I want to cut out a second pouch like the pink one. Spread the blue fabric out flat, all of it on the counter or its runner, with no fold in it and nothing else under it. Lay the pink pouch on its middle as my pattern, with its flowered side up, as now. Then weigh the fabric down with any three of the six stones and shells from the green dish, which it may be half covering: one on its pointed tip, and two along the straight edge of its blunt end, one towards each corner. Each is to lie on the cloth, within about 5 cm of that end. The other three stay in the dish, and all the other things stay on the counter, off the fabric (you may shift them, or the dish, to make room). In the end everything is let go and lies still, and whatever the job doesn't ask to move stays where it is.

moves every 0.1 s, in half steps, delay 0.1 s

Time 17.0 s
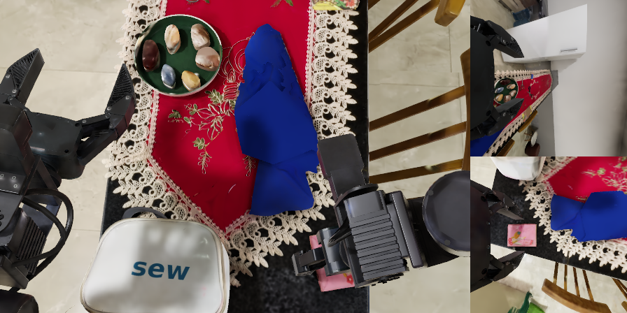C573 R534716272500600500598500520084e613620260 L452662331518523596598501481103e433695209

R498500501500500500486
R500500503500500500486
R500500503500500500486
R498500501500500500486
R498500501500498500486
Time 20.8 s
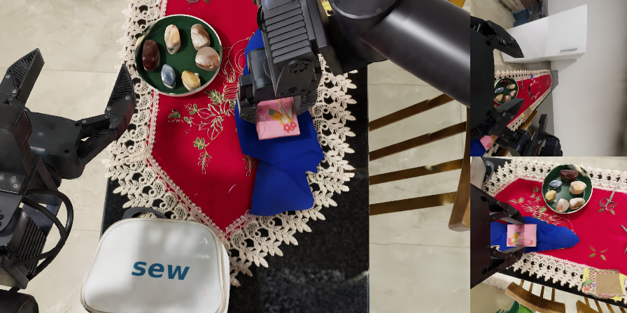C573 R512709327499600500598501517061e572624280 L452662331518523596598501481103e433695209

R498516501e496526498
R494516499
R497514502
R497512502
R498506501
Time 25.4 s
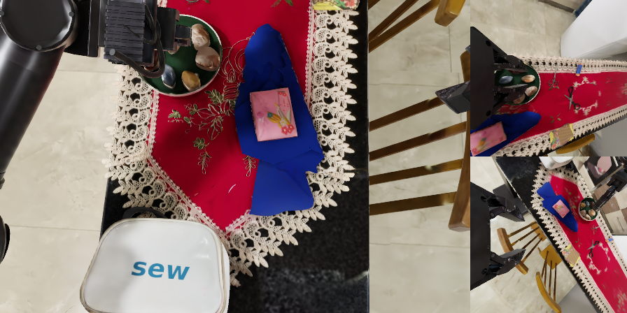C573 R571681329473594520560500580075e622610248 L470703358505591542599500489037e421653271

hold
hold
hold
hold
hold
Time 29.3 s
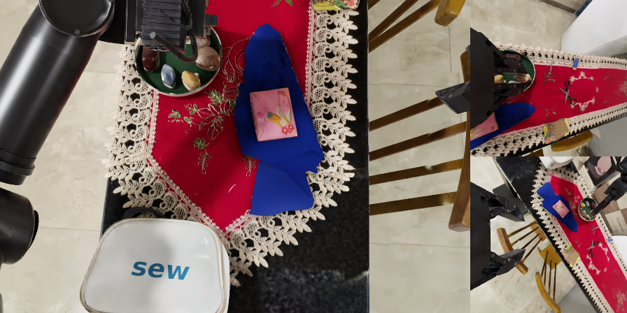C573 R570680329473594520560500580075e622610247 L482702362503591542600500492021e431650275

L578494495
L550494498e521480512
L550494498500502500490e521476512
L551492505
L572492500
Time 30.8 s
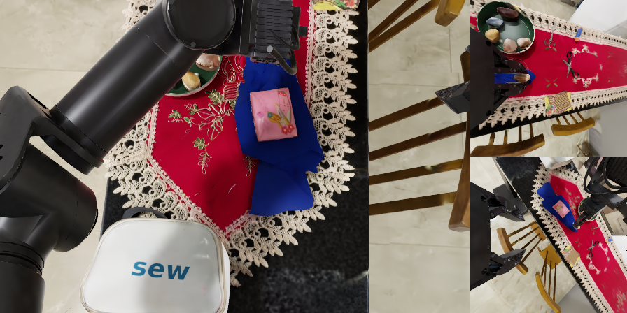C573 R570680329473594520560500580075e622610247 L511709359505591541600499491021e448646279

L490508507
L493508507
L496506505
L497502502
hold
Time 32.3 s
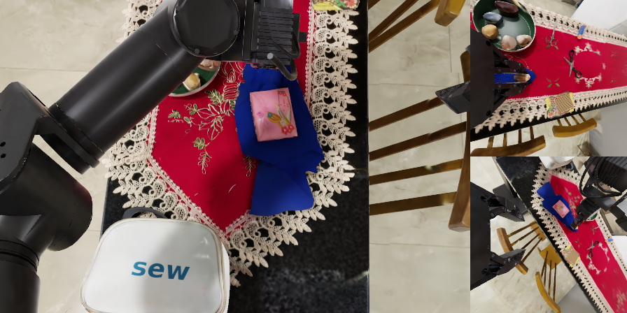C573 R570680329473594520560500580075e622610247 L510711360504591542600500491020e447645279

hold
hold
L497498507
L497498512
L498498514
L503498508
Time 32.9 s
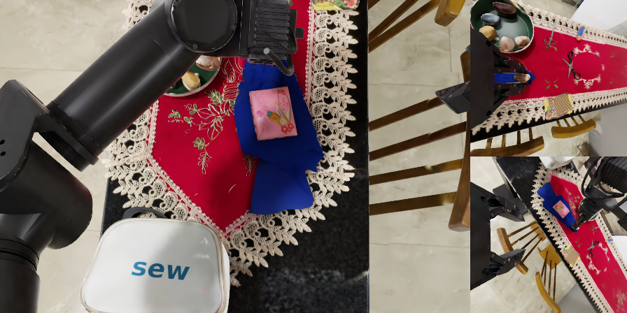C573 R570680329473594520560500580075e622610247 L509711362504591541600500492020e448644279

L502498503
L504500499
L504500499
L504500499
L504500499
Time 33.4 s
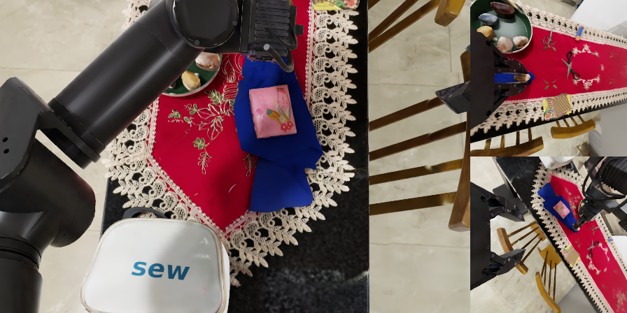C573 R570680329473594520560500580075e622610247 L509711363504591542600500492020e449643280

hold
hold
L502500499500502500515
L500500500500502500515
L500500500500500500513
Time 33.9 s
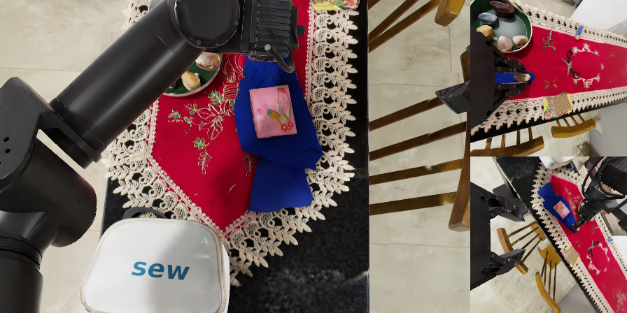C573 R570680329473594520560500580075e622610247 L510710363504591542600500491029e449643280

L499504498498500501506
L500504497
L500504497
L500504497
L500502497
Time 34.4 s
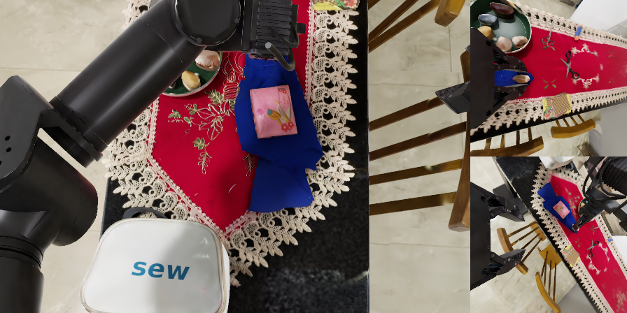C573 R570680329473594520560500580075e622610247 L509710363503591542600500491034e449643280

L500474497
L499446496
L473446493499498498494
L444462484496496498493
L432482480494494499495
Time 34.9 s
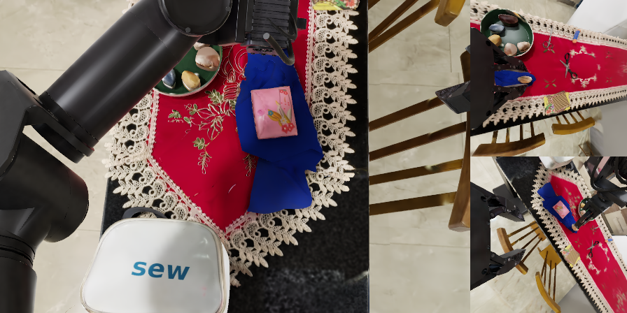C573 R570680329473594520560500580075e622610247 L505702359503592539600500491030e444642280

L432492478494494499500
L432500475493496500500e431498490
L427504474493494500500e430492489
L449498490
L450498489498496501500
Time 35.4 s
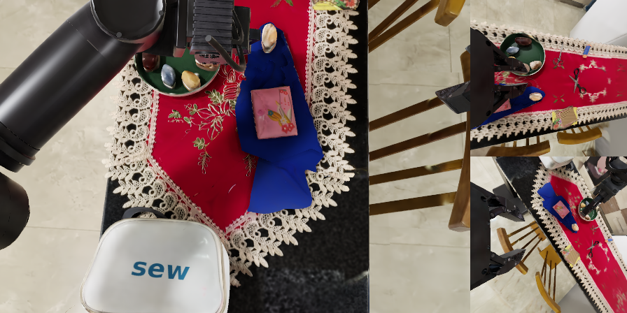C573 R570680329473594520560500580075e622610247 L490702353502594534600500495029e429643277

L442500475493498500500
L430502474493494500500e439486485
L452498488e454478491
L457496492500498503500
L461494491498498501500
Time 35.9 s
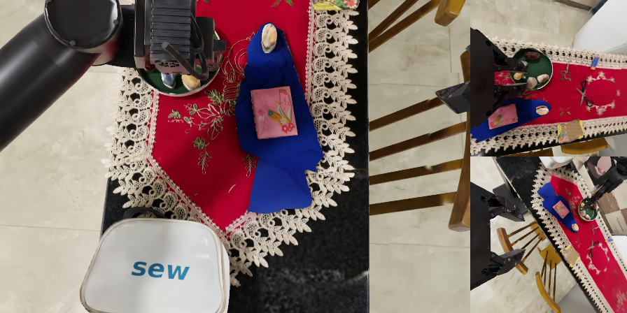C573 R570680329473594520560500580075e622610247 L480703347502596529600499497029e419641274

L461498491497496502500
L470498492e474476494
L478498494e475472496
L474492499501498502500
L480492500
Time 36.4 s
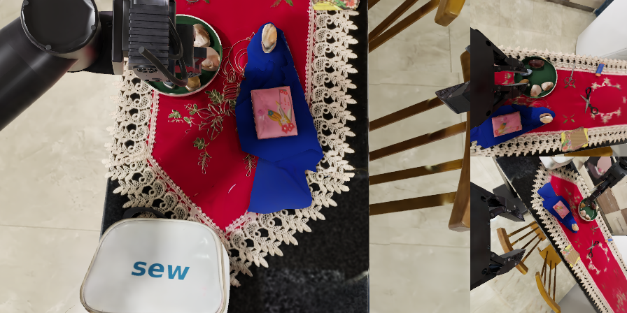C573 R570680329473594520560500580075e622610247 L473704344501596526600500498029e413638273

L482496498
L483496497498498501500e486478498
L483498497e487474499
L485492506
L492490506
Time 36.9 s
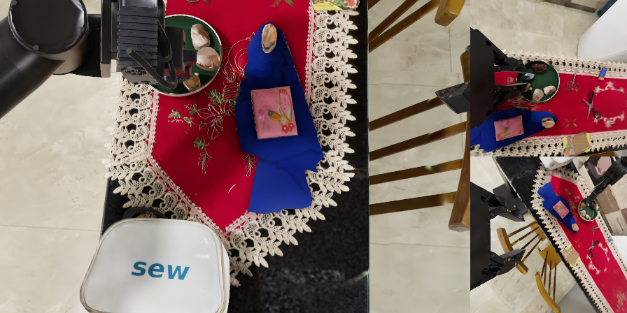C573 R570680329473594520560500580075e622610247 L470704343500597525600501499029e411635272

L498494504
L496494505
L496494505
L496494505
L498496504
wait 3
L497506502
L498512504
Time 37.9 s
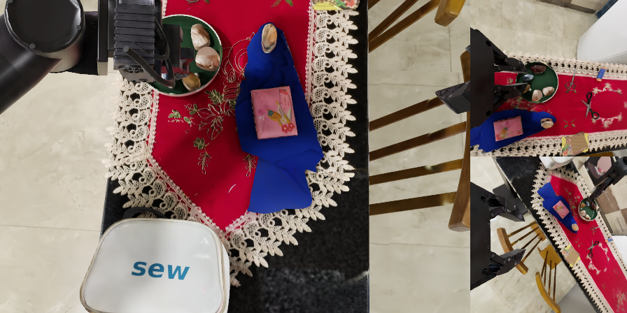C573 R570680329473594520560500580075e622610247 L470704343500597526600500499029e410634272

L498514504499502498500
L498518501
L498518501
L502514499e498490501
L504514499e500490503
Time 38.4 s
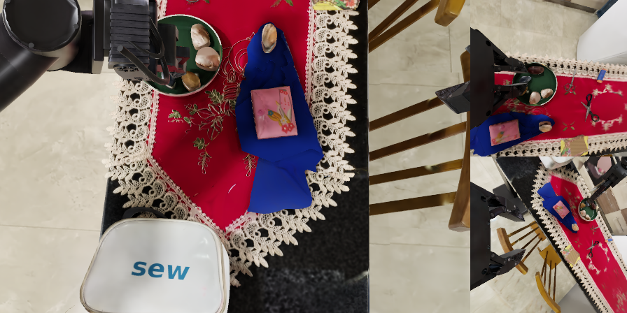C573 R570680329473594520560500580075e622610247 L469707344501597525600499499029e410635272

L502510503
L502514503
L504518502
L504520499
L504520499
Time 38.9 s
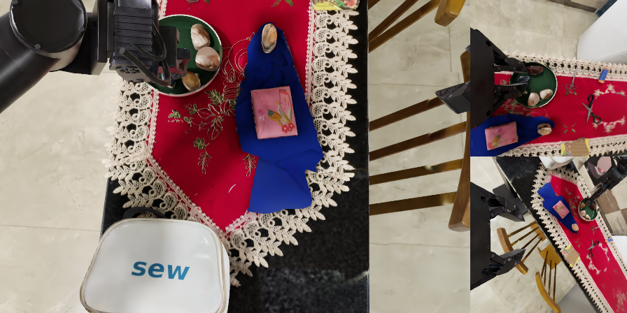C573 R570680329473594520560500580075e622610247 L469709346501597526600499499029e411634273

L502522499
L503520498
L505510496500502500493
L505506496500502500493
L504504495500502500486
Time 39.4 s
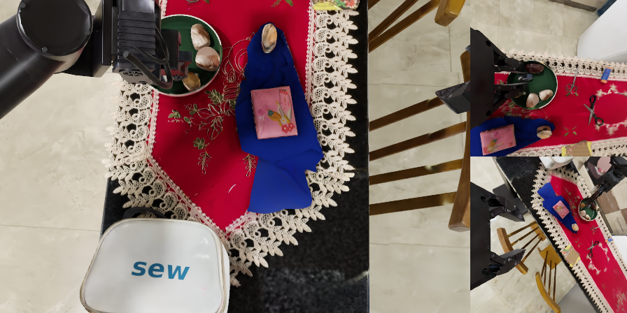C573 R570680329473594520560500580075e622610247 L469712346501597526600500498024e412635273

L500504497500500500486
L500504497500500500488
L500504497500500500488
L500504497500502500493
L500504497499500498493
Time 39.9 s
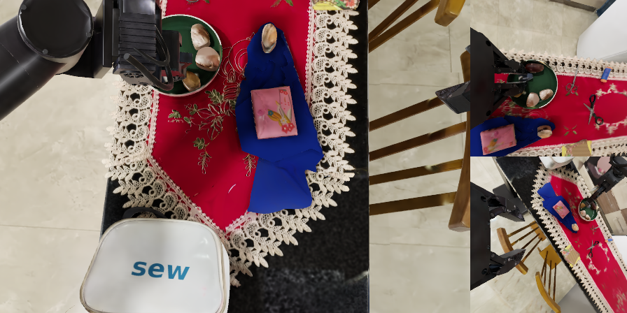C573 R570680329473594520560500580075e622610247 L469712346501596526600499498020e412635273

L500504497497500500493
L500504497
hold
hold
hold
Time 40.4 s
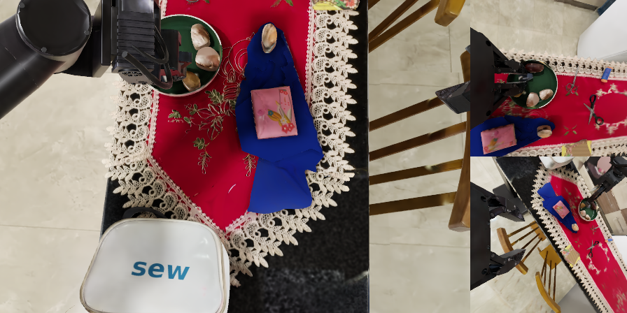C573 R570680329473594520560500580075e622610247 L469712346501597526600499499020e412635273

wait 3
L500474497
L500448497
L522440486
L542450472
L547466466
L547480463
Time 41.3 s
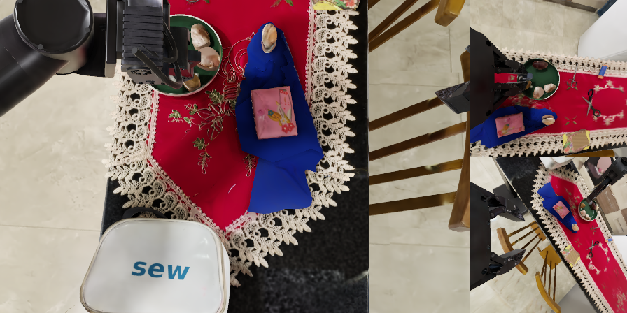C573 R570680329473594520560500580075e622610247 L475702340501597525600500498020e411633273

L553492457
L558498448e504488505
L561498448e509482509
L556494452
L559494452503504500490
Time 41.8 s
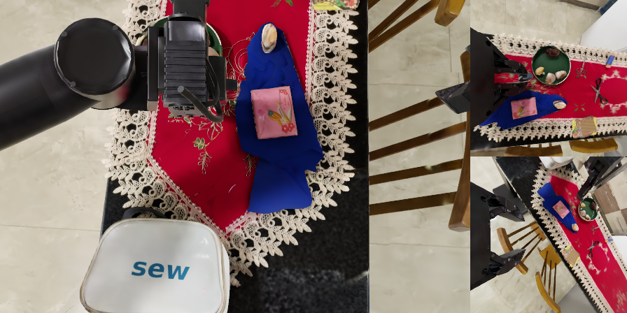C573 R570680329473594520560500580075e622610247 L487702329501597525600500499020e413632274

L561498448
L560500447e527480517
L560500447e531472519
L555492453
L558492451
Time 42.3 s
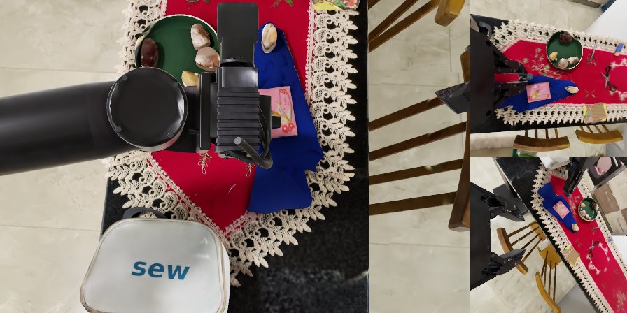C573 R570680329473594520560500580075e622610247 L501702316501597526600499499020e419630277

L561498448
L562500445e551478520
L562500445e554468520
L554494456502504503490
L534494473
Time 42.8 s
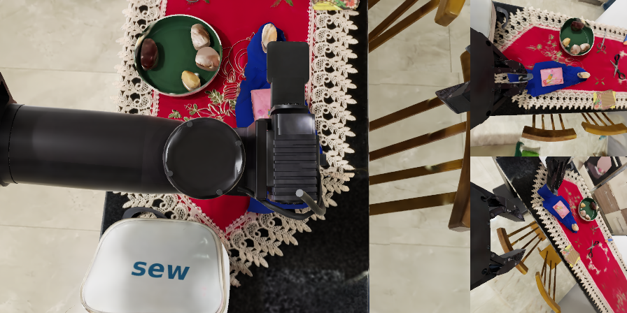C573 R570680329473594520560500580075e622610247 L515702304500597525600500499020e429627280

L528508474
L525518477e536472509
L527522473e539464509
L514506492
L508508497
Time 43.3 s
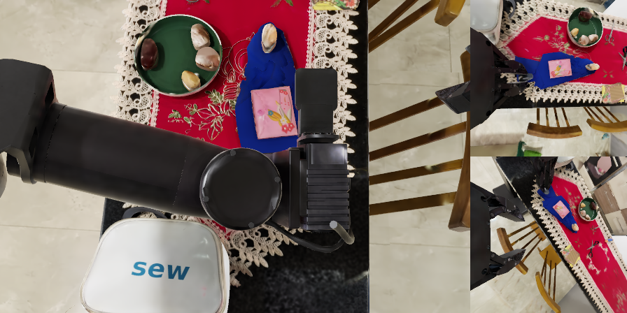C573 R570680329473594520560500580075e622610247 L521705298500597525600500498020e436624282

L504514499
L503518500e511484502
L503516500e512482503
L501510504
L502510503
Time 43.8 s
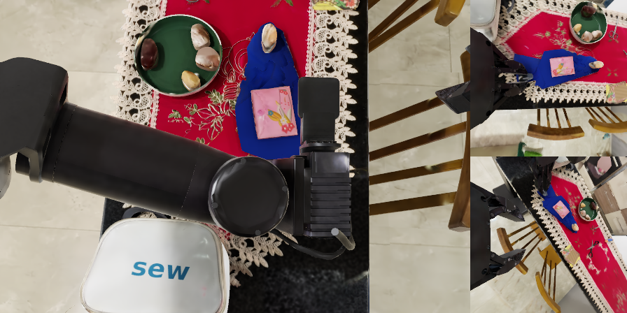C573 R570680329473594520560500580075e622610247 L521710298500597525600500498020e438623283

L501512502
L502510499
L503504500
hold
hold
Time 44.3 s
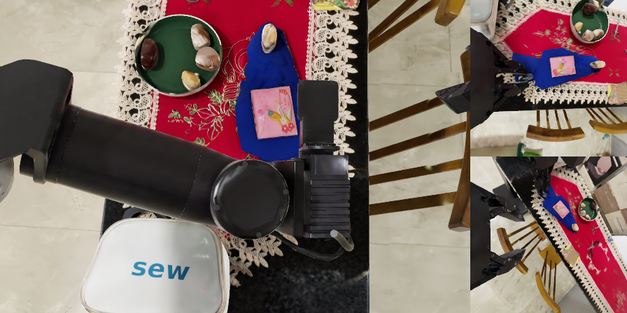C573 R570680329473594520560500580075e622610247 L521711298500597525600500498020e439624283

hold
hold
hold
hold
hold
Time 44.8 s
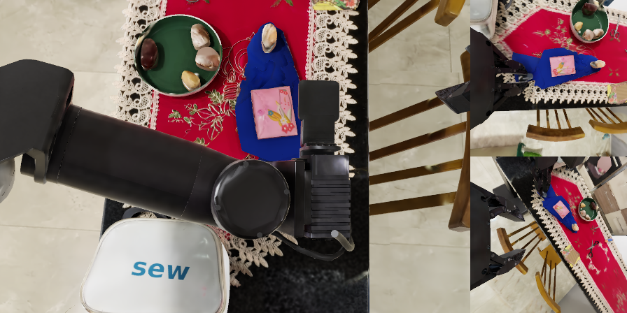C573 R570680329473594520560500580075e622610247 L521711298500597525600500498020e439624283

hold
hold
L500500500500500500515
L500500500500500500515
L500500500500500500513
L500500500500500500505
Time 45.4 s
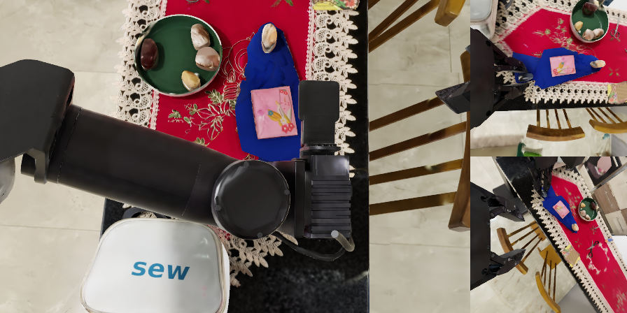C573 R570680329473594520560500580075e622610247 L521711298500597525600500497033e439624283

hold
hold
hold
hold
L500474500
L498448501
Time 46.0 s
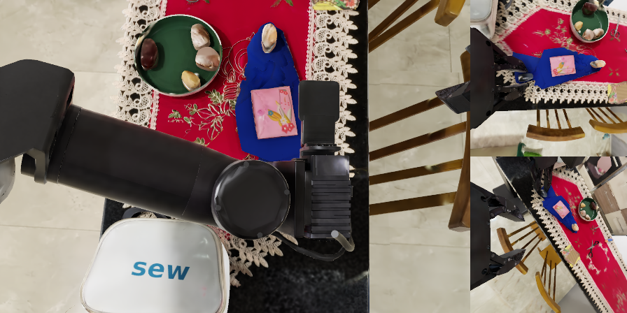C573 R570680329473594520560500580075e622610247 L521710298500597525600501497034e438623283

L483446525502492499500
L461458545502482499500
L464474539500484500500
L464488543500482497500
L456498549499478498500
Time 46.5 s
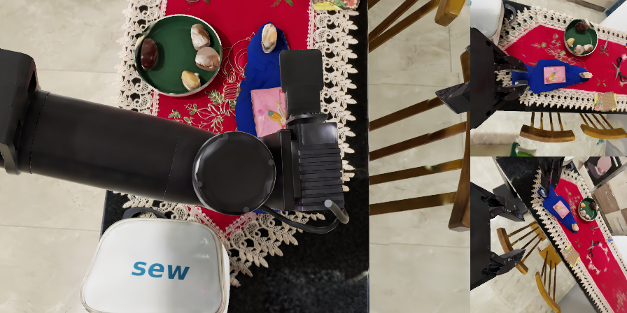C573 R570680329473594520560500580075e622610247 L515702305498597525600500507034e433619282

L449500552499476498500
L449500552499476498500
L447502553497476500500
L452502552497476500500
L452502550499478498500
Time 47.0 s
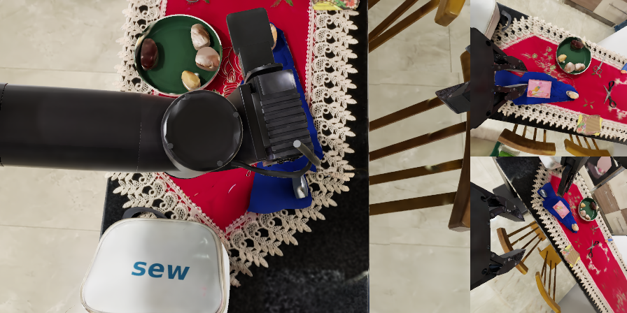C573 R570680329473594520560500580075e622610247 L502702318493597523596500527034e426619280

L449502552499476498500
L450502551499478498500
L452502550499478498500
L452502550499476498500
L454502546499478498500
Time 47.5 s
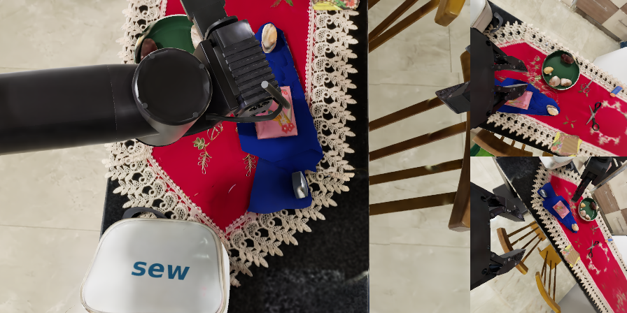C573 R570680329473594520560500580075e622610247 L491703331490597520589500545034e423620279

L470500529499486498500
L476500525499490498500e493518497
L478502524499490498500e494520499
L476504522497488500500
L480502517497490500500
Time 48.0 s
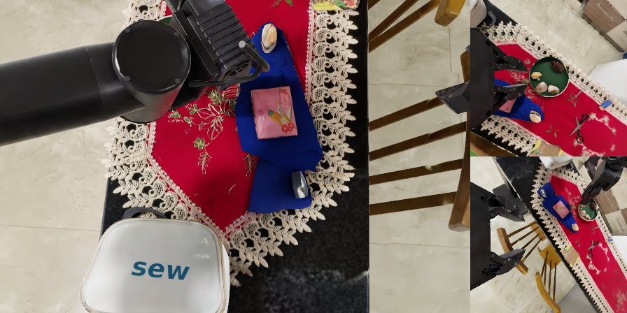C573 R570680329473594520560500580075e622610247 L484703338488598518584500554034e421622279

L486500515499492498500
L490502510
L490500510500496500500
L488500511500494500500
L488500511499494498500
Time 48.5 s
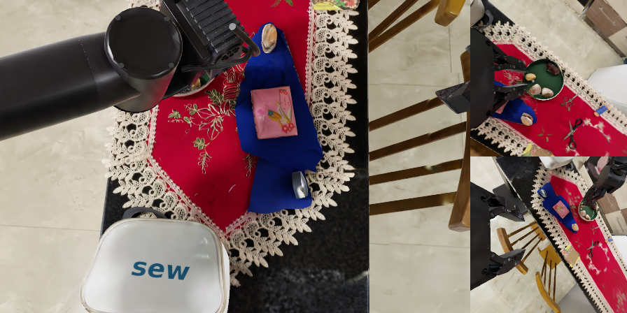C573 R570680329473594520560500580075e622610247 L481703341488598518582500558034e421623279

L491500509
L495500504
Le499512498
Le499512498
hold
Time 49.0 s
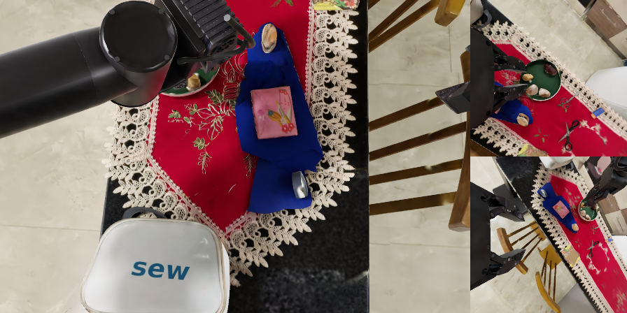C573 R570680329473594520560500580075e622610247 L480703342488598517581499559034e421623278

hold
hold
hold
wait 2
L498506501500498500500
L497512502
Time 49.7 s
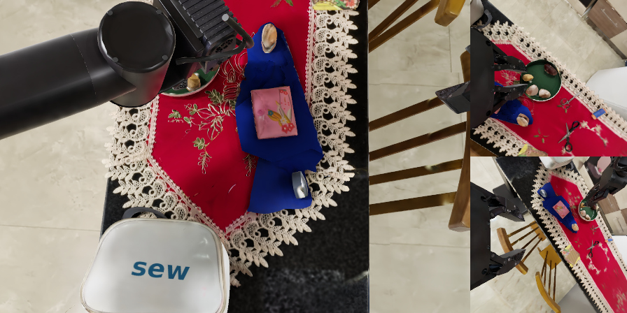C573 R570680329473594520560500580075e622610247 L480703342488598517580500559034e421624278

L495514504497496500500
L495514504
L498514501
L500516500
L500518500
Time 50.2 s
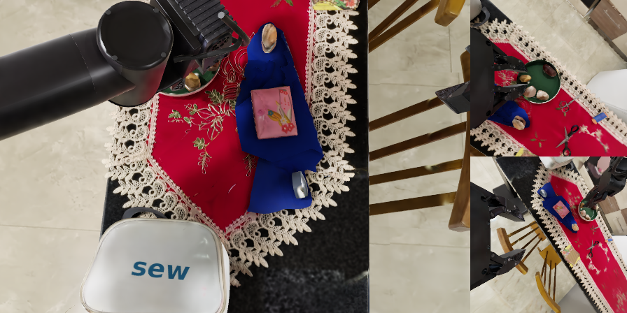C573 R570680329473594520560500580075e622610247 L478706343488598516579500561034e421626278

L498518501
L500514500
L500514500
L501516502
L501518502e502518499
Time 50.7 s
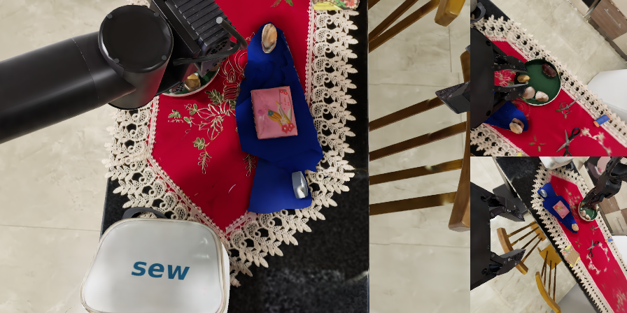C573 R570680329473594520560500580075e622610247 L478710343488598515579500561034e421627278

L500518500e502520499
L503518498
L502514499
L503508500499500498493
L504504499499500498493
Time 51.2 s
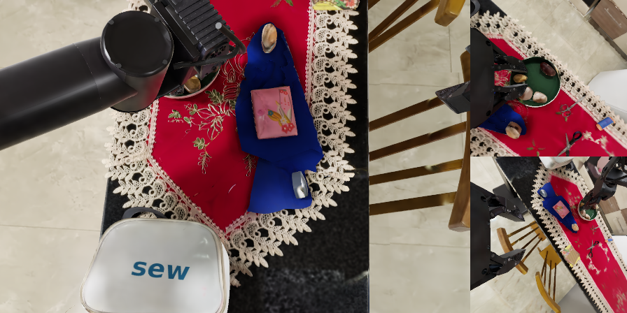C573 R570680329473594520560500580075e622610247 L477713344488598515579500561033e422630278

L504502499500500500486
L504500499500500500486
L503500500500500500486
L503500500500500500488
L502500499500500500490
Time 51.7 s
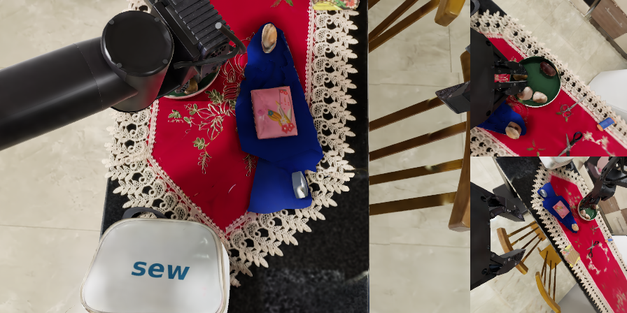C573 R570680329473594520560500580075e622610247 L477713344488598515579500561014e422630278

L502500499500500500491
L502500499500500500495
L500500500500500500495
L500500500500500500495
hold
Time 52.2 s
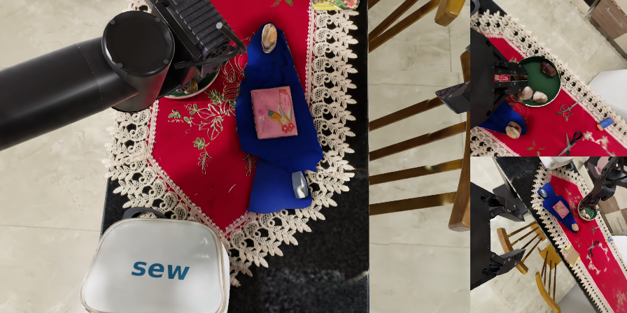C573 R570680329473594520560500580075e622610247 L478713344488598515579500561013e422629278

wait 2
L500474500
L500448500
L518438480502508499490
L532442455502514499490
L538466440502518499490
L538484443502516499490
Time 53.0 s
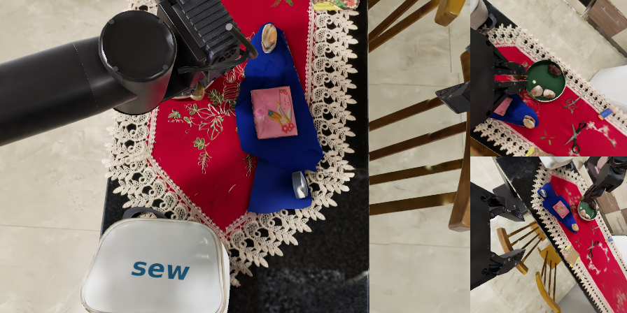C573 R570680329473594520560500580075e622610247 L483702335490598516584500554013e420626278

L535496445500516500490
L535498445500516500490
L535500443500516500490
L533500444500516500490
L535502443500516500490
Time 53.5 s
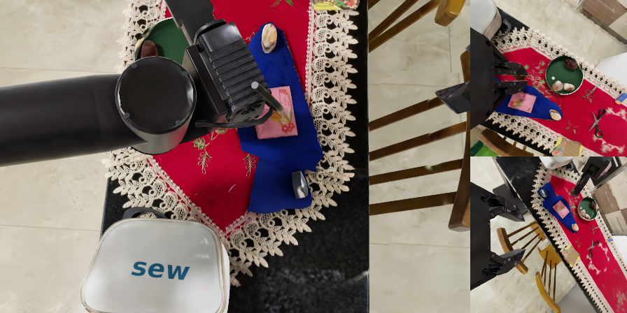C573 R570680329473594520560500580075e622610247 L493701321492598517591500542013e419625278

L539502437500516500490e514484505
L538502440500516500490e517480507
L536496444501518502490
L539496442501518502490
L539498445500516500490
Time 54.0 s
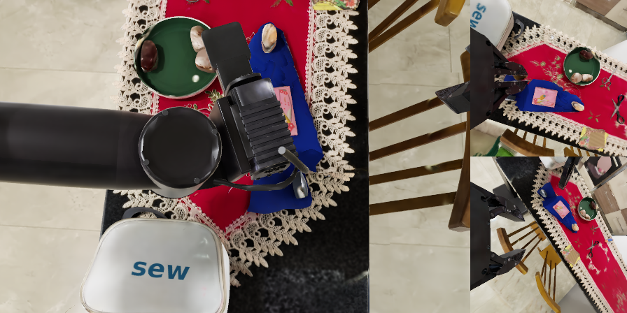C573 R570680329473594520560500580075e622610247 L502702305494598518596500529013e423623279

L530510456502514499490
L521518468502510499490e519490506
L516522471498508501490e520486508
L509508486
L505512496
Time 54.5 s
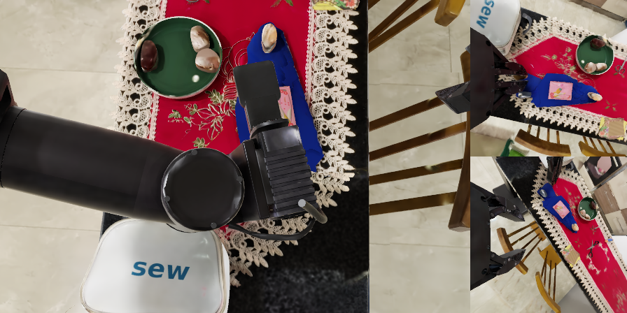C573 R570680329473594520560500580075e622610247 L508705297496598518598500521013e427623280

L502518499
L500518500
L500516500
L500516503e504496502
L501516502e506494501
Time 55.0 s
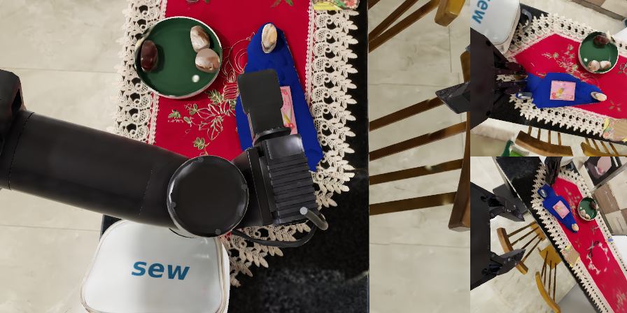C573 R570680329473594520560500580075e622610247 L508709296496598518598500521013e428623281

L500514503
L500508503
hold
hold
hold
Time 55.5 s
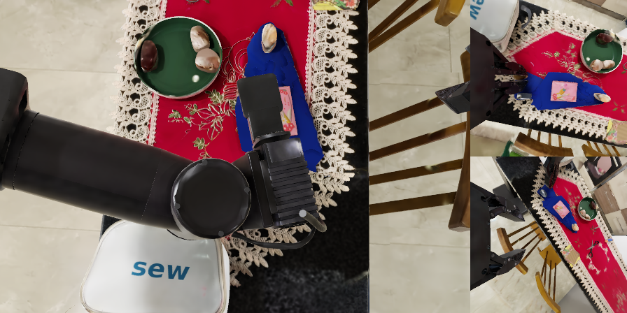C573 R570680329473594520560500580075e622610247 L508711297496598518598500521013e429623281

hold
hold
hold
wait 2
L502504503
L504508505
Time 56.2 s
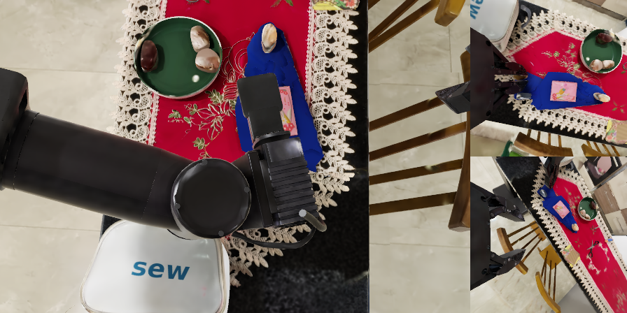C573 R570680329473594520560500580075e622610247 L508711297496598518598500521013e429623281

L503506500500500500519
L502502499500502500519
L502500499500502500516
L500500497500500500507
hold
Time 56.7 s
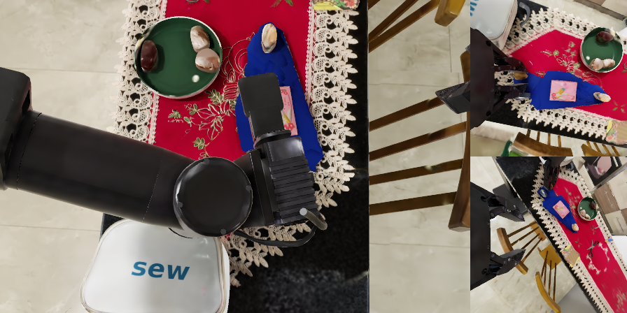C573 R570680329473594520560500580075e622610247 L508712298496598518598500521031e430624281

hold
hold
hold
L500472500
L500444500
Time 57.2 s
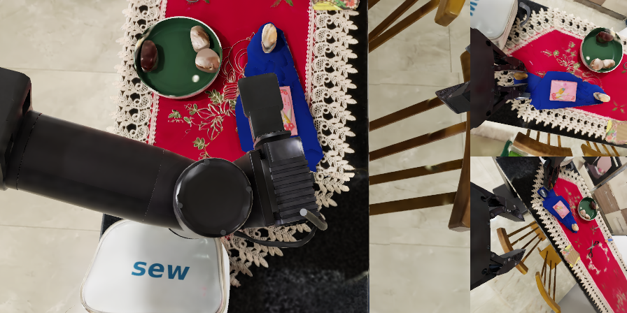C573 R570680329473594520560500580075e622610247 L508711297495598518598501521032e429622281

L504410509502500499540
L502392516502500499540
L504384522503500498539
L502384523505500496520
L503428518503498498509
